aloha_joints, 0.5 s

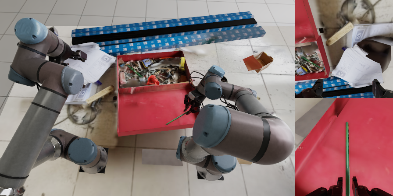R joints 74 -96 134 -104 -77 -322, 296 -202 75, -31 32 -90, 81 57 -8, 20. L joints 73 -127 113 -102 -81 -15, 371 388 410, 46 2 -89, -1 100 2, 88. Camera -168 24 1023, 50 2 -87, 5 -100 1
[1.272, -2.208, 1.968, -1.780, -1.416, -0.259, 1.00, 1.299, -1.677, 2.336, -1.819, -1.337, -5.617, 0.23]

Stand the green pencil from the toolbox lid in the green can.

[1.272, -2.208, 1.968, -1.780, -1.416, -0.259, 1.00, 1.298, -1.672, 2.341, -1.828, -1.336, -5.616, 0.22]
